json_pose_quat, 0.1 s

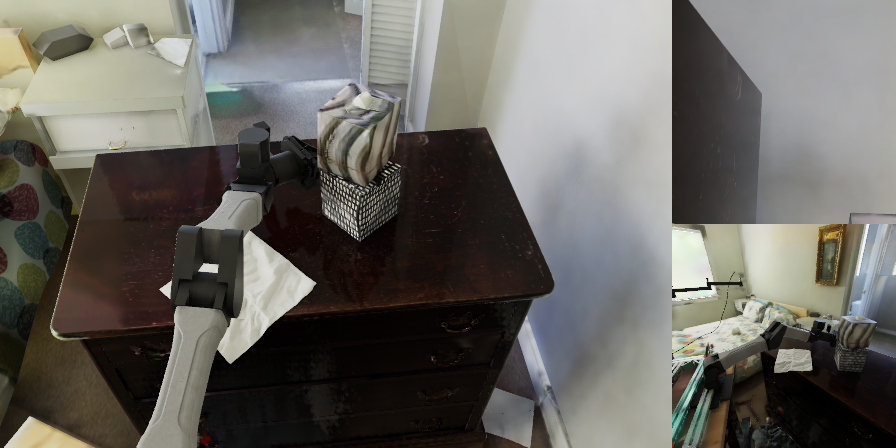R 696 54 92, 86 -51 -11, 8 -9 99, 10. Camera -102 -276 860, 62 26 -74, 39 -92 0
{"arm": {"position": [0.696, 0.054, 0.092], "rotation": [0.573, 0.654, 0.360, 0.339], "gripper": 0.010}}

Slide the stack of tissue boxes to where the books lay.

{"arm": {"position": [0.687, 0.029, 0.065], "rotation": [0.581, 0.675, 0.349, 0.293]}}
